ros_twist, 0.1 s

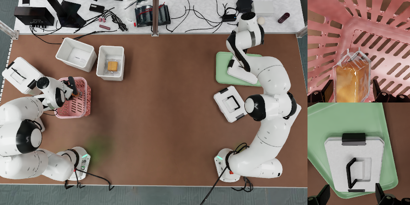R 710 -631 177, -16 -37 -91, 92 -39 0, 77. L 455 595 71, 10 2 -99, -94 -33 -10, 69. Camera 142 -3 1302, 19 0 -98, 1 -100 0

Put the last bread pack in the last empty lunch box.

right_twist: {linear: {x: 0.000, y: 0.000, z: 0.000}, angular: {x: 0.00, y: 0.00, z: 0.00}}
right_gripper: {position: 0.077}
left_twist: {linear: {x: -0.006, y: 0.001, z: -0.028}, angular: {x: 0.05, y: 0.14, z: 0.01}}
left_gripper: {position: 0.068}
